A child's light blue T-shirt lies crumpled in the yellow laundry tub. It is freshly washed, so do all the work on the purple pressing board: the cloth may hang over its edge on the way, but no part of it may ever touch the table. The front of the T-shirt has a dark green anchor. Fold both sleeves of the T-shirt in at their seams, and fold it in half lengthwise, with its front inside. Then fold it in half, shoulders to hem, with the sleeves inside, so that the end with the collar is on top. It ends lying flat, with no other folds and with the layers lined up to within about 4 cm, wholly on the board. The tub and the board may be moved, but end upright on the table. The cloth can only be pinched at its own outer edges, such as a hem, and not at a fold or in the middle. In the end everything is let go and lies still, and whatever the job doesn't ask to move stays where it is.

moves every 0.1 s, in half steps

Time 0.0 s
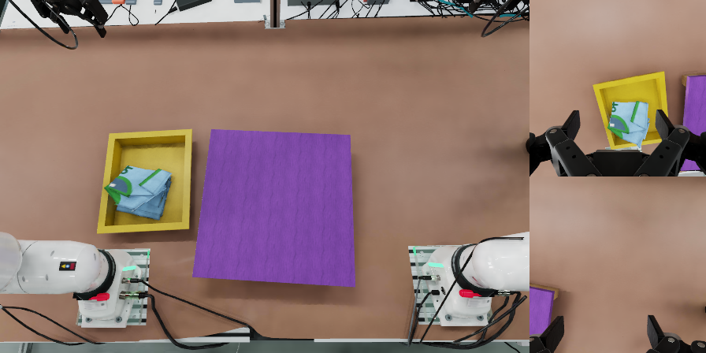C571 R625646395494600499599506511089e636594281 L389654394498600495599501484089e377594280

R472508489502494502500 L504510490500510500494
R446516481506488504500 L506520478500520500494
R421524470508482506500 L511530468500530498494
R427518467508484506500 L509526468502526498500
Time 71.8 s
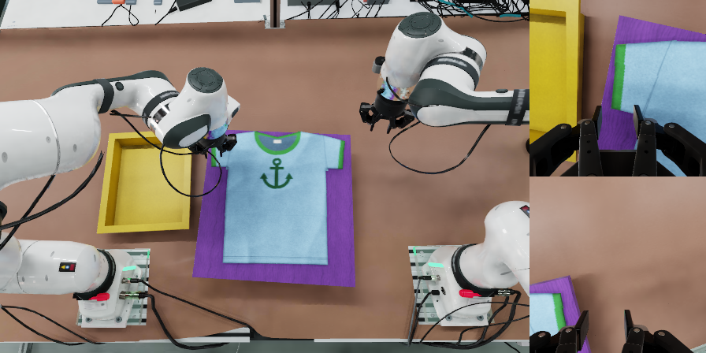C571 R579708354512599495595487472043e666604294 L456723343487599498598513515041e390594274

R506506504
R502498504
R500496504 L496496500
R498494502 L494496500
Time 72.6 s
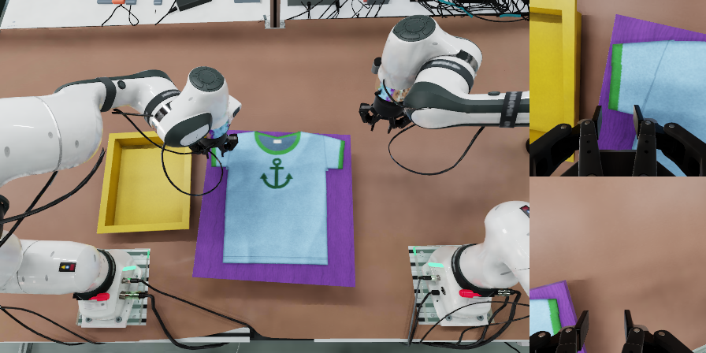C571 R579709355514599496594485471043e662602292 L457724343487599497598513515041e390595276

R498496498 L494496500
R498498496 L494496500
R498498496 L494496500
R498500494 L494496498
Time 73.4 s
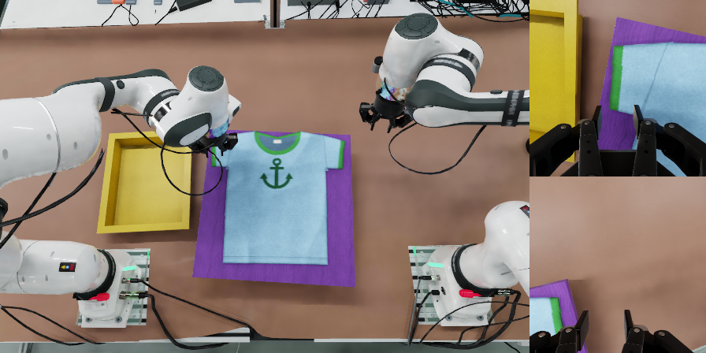C571 R579709355513599496595486472043e663603293 L456723344487599498598513515041e390595275

L496504496
L498504496
hold
hold
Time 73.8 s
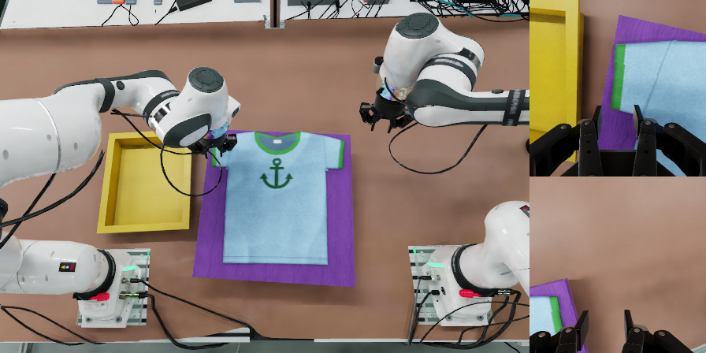C571 R579709354513599495595486472043e664603293 L456723343486599498598514515041e390595275

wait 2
L498510524500506500500
L493520542500512500500
L493524548500514500500
L501538540496512498500
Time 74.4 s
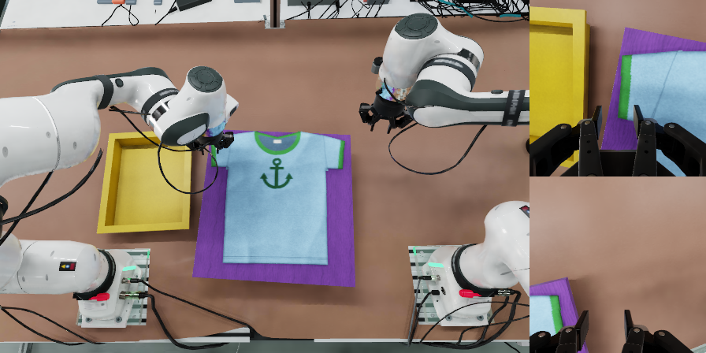C571 R579709354513599495595486472043e664603293 L452724347484599500598516513041e390595276

L511548530494510496500
L518552522494508494500
L520550518494506494500
L520546516496504494500
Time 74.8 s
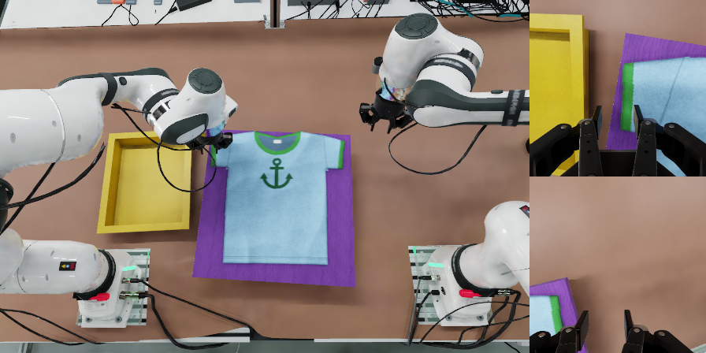C571 R579709354513599495595486472043e664603293 L451728349483599500598517510041e389596280

L520536514496504494500
L520534512496502494500
L520532510498502494500
L518534510
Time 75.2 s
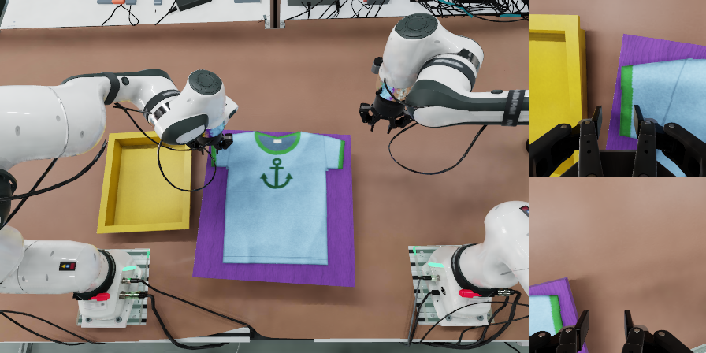C571 R579709354513599495595486472043e664603293 L451731349484599500598516508041e389597283

L518536508
L516534506
L516530506
L516526504
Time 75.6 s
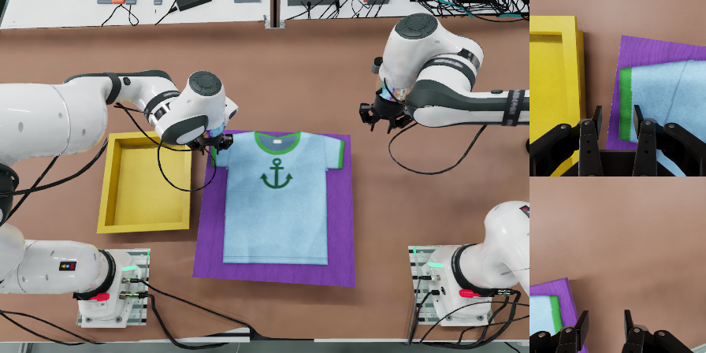C571 R579709354513599495595486472043e664603293 L451732350484599500598516508041e389597284

L518522504
L518522504
L518522504
L516520502
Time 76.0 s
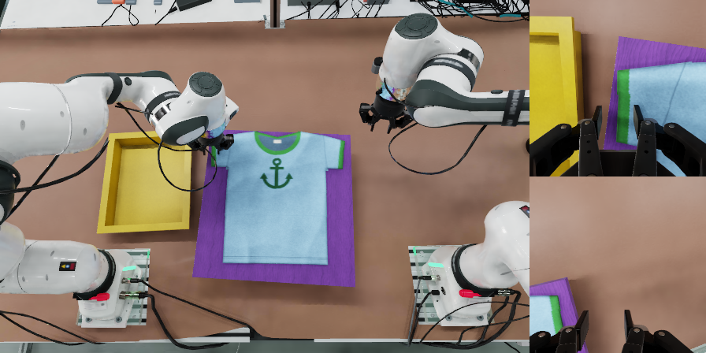C571 R579709354513599495595486472043e664603293 L452733350485599500599515508041e389597285

L512516502
L510514502
L510514502
L510514500
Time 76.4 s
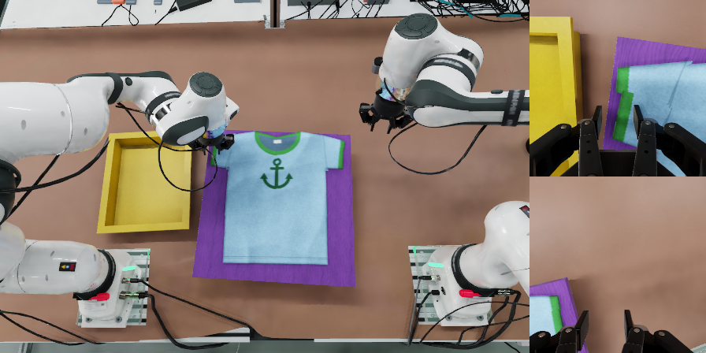C571 R579709354513599495595486472043e664603293 L452733350485599500599515508041e389597285

L510506500
L510498500
L510498500496498498460
L510498500496498498460
L508498500496498498461
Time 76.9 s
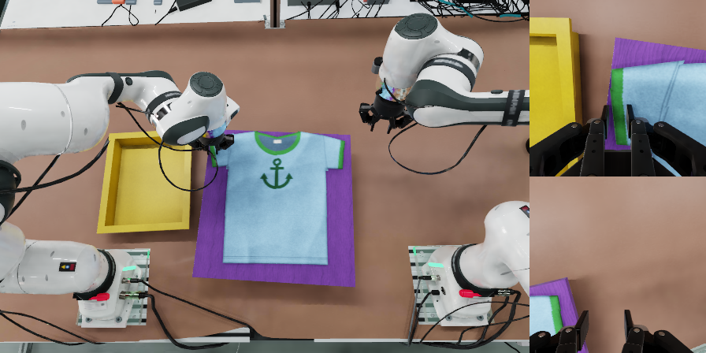C571 R579709354513599495595486472043e664603293 L453733350486599501599514508018e389597285

L506500500496498500477
L506498500496498500489
L506498500496498500489
L506498498496498500489
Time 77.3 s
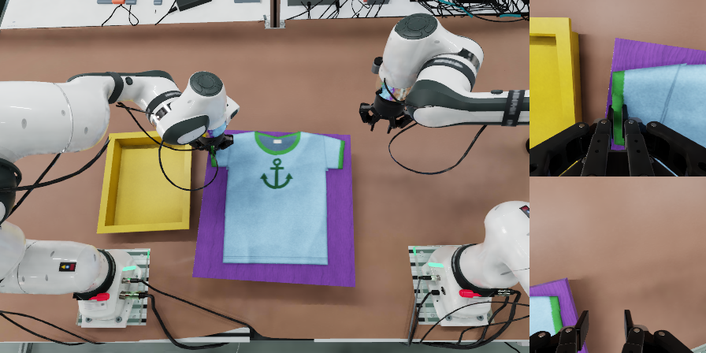C571 R579709354513599495595486472043e664603293 L453733351486599500599514508012e389598286

L506498498
L502498496
L500498496
L498498496
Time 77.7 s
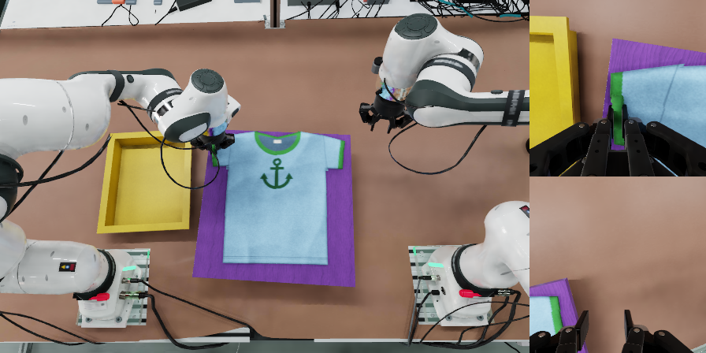C571 R579709354513599495595486472043e664603293 L454733351486599498599514509012e389598287

L498498496
hold
hold
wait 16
L498482500512506488490
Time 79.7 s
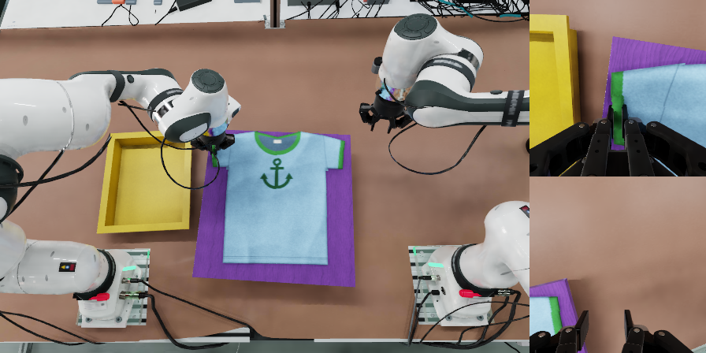C571 R579709354513599495595486472043e664603293 L454733350486599498599514509012e389598286

L498464502520508476490
L498444504531514469490
L490430504537518467490
L490422502537522467490
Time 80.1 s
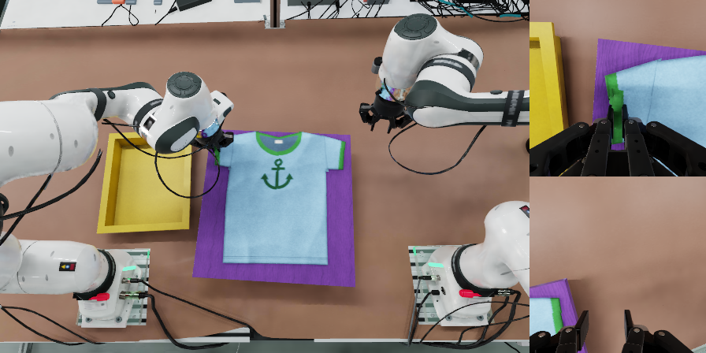C571 R579709354513599496595486472043e664603293 L457726350504600507600496503012e389594273

L496418500535524469490
L512426496528526479490
L530432495524526484490
L544452495518522502490
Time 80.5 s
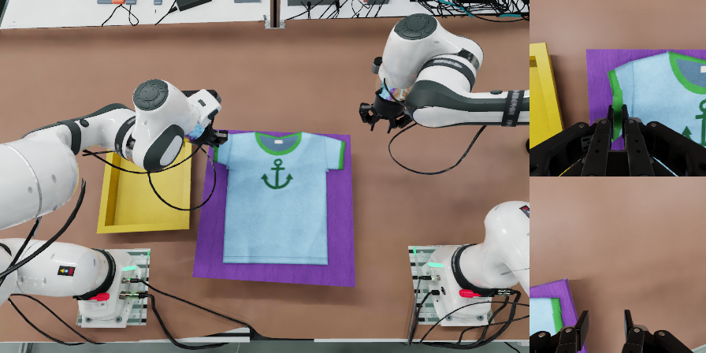C571 R579709354513599496595486472043e664603293 L459715349517597518598485489012e388593255

L550468495514518516490
L542490499511510532490
L538502505509500542490
L538506511507494546490
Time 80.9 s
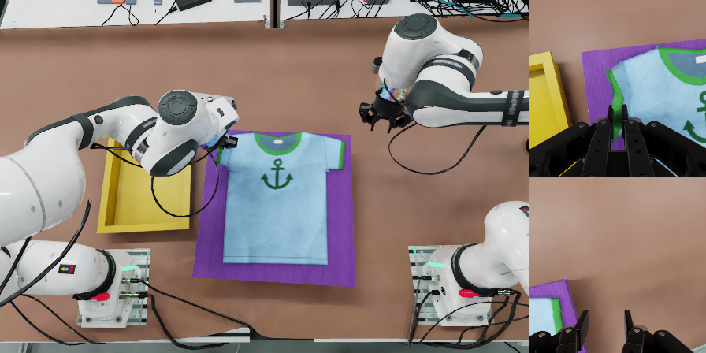C571 R579709354513599496595486472043e664603293 L463712346501597525599503483012e389593254

L542512517505492546490
L550516519503492544490
L556520521501492540490
L564526519499492538490
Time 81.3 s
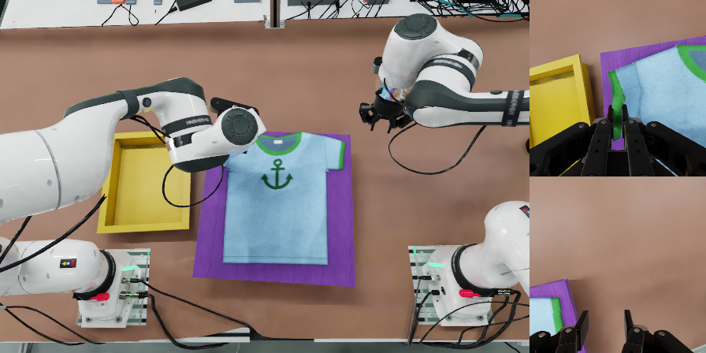C571 R579709354513599496595486472043e664603293 L463712345472591532593533487012e393595268

L566534519499490536490
L568542515499490536490
L566548515501492538490
L560548517503494538490
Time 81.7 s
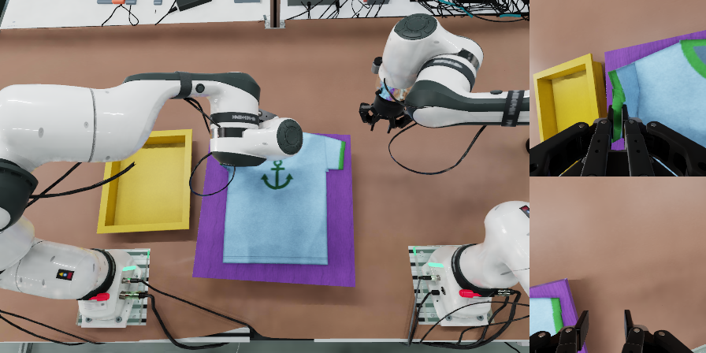C571 R579709354513599496595486472043e664603293 L468715344451581532584554490012e399603292

L556544519505494534490
L550538521507494528490
L540530525506494518490
L536526525506496516490
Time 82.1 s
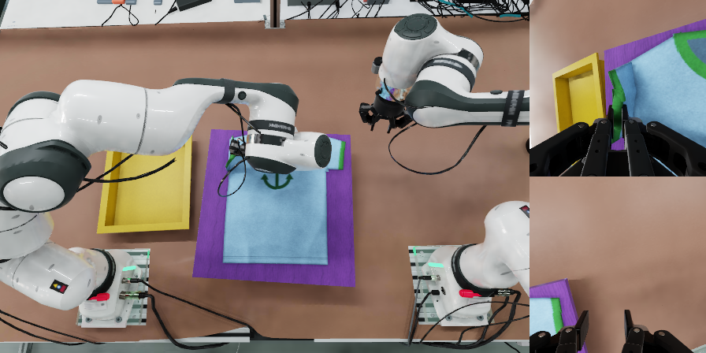C571 R579709354513599496595486472043e664603293 L472718344438572533573567491012e412613301

L531526527508496516490
L532526525508496518490
L534532521508498520490
L532534521506498514490
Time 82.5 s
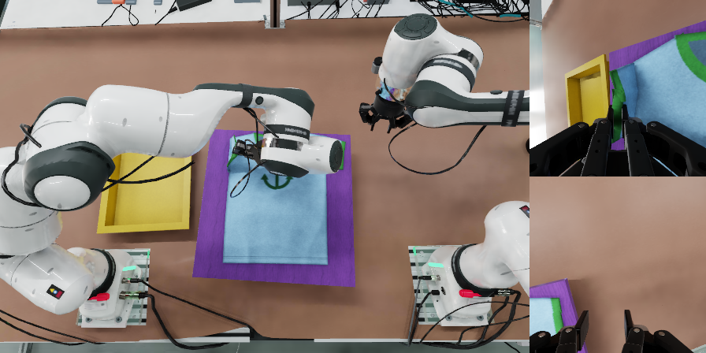C571 R579709354513599496595486472043e664603293 L473718344431564534566575493012e418619302

L528532521504498506490
L522528522
L516522526
L514518526
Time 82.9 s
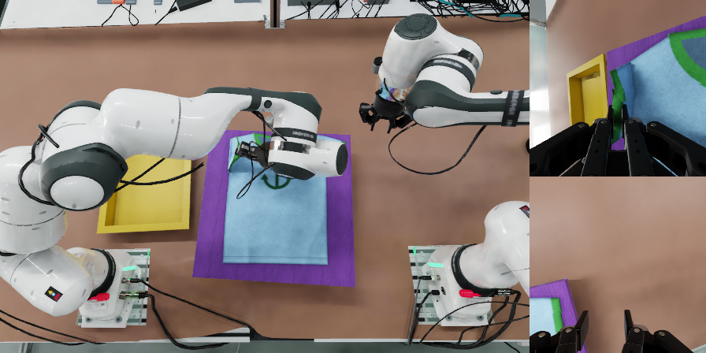C571 R579709354513599496595486472043e664603293 L475720344429562534564576494012e421622303

L514518524
L512520518
L508520510
L506514504
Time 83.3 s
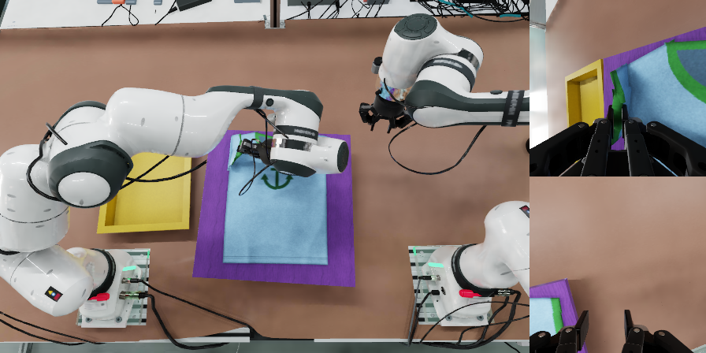C571 R579709354513599496595486472043e664603293 L476722347430562534565576495012e422625304

L502506498
L502498496
L500494496
L500492498
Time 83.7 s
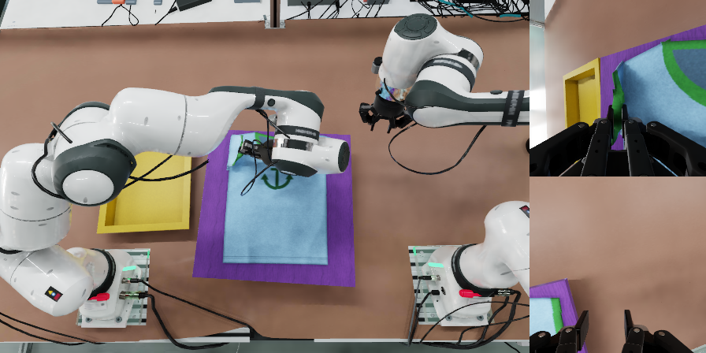C571 R579709354513599496595486472043e664603293 L477723347430562534565576495012e423626305

L498494500
L496496502
L496496502
L496496502
L496496500
L498496500
L498496500
L498496500
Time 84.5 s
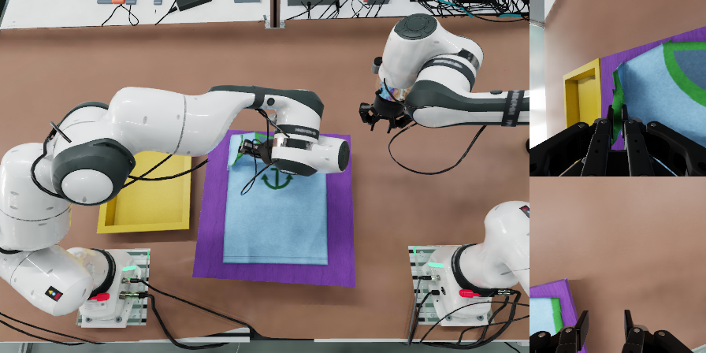C571 R579709354513599496595486472043e664603293 L477722347430563534565576495012e422626305

L498498498
hold
hold
L496500498
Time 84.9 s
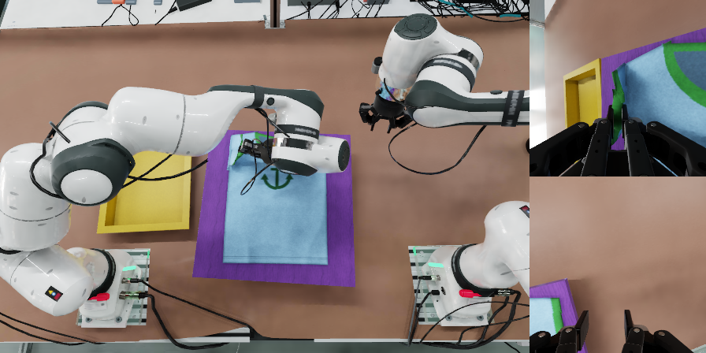C571 R579709354513599496595486472043e664603293 L477722347430563534565576495012e422626305

L496502498
hold
hold
hold
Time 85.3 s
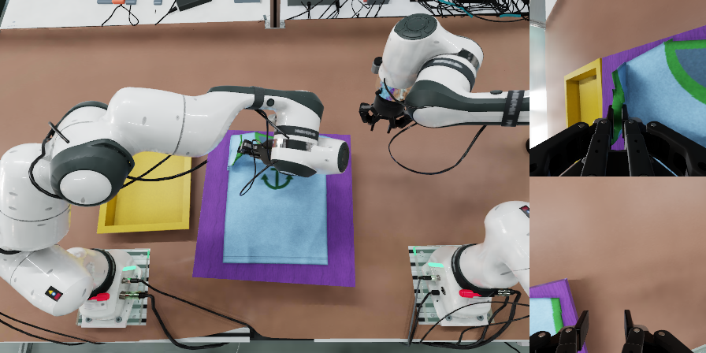C571 R579709354513599496595486472043e663603293 L476722347429562534565576495012e422625305

hold
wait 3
Re480486482
Re461472463
Re441460447
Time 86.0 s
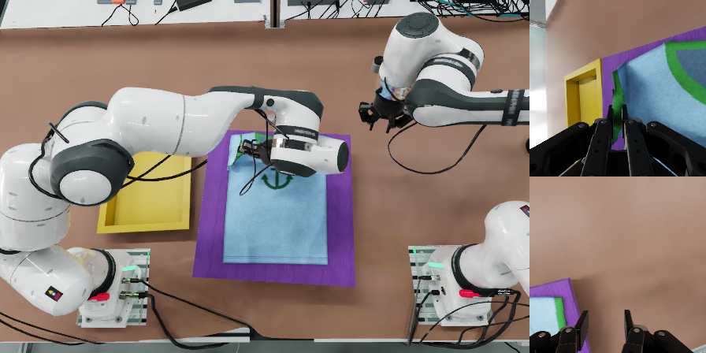C571 R578708354511599495595488471043e662602291 L476722347430562534565576495012e422625305

R506502498e421452432
R508506500502498494500e407450426
R508510500502498492500e399454428
R504510502502498494500e401464432
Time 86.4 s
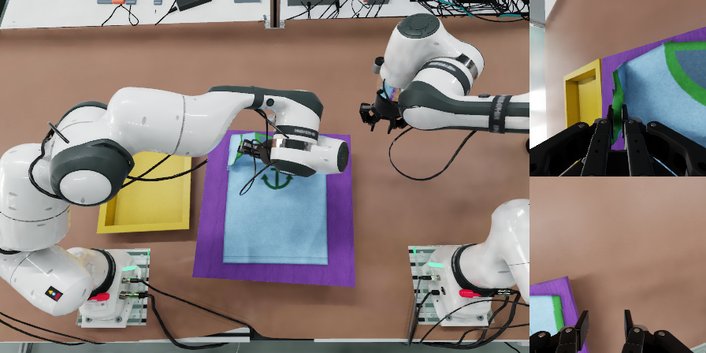C571 R579709354513599495595486472043e651596282 L476722347430562534565576495012e422625305

R502504504e409474438
R498496506e427482445
R496488506
R496480504500502508500
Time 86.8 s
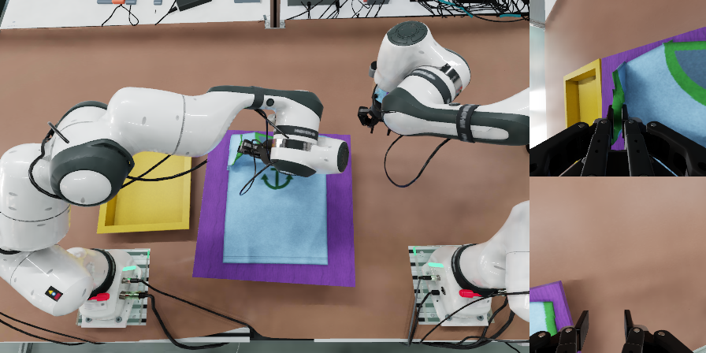C571 R580712354517598496594482472043e638593275 L476722347430562534565576495012e422625305

R494476502500502508500
R490476496500500508500
R492482492498500506500
R496490488
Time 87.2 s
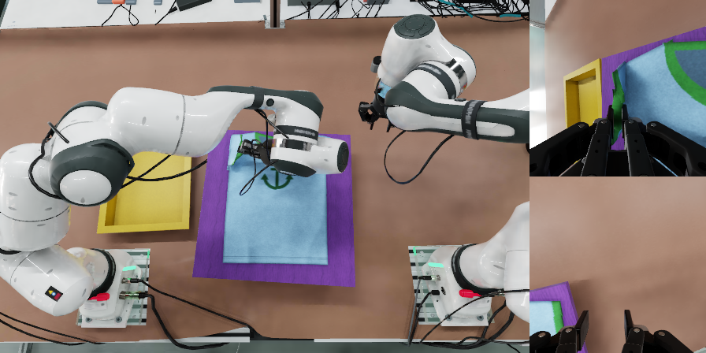C571 R579709355513599496595486472043e639592274 L476722347430562534565576495012e422625305

R502498490
R504502492
R504506494
R502506496
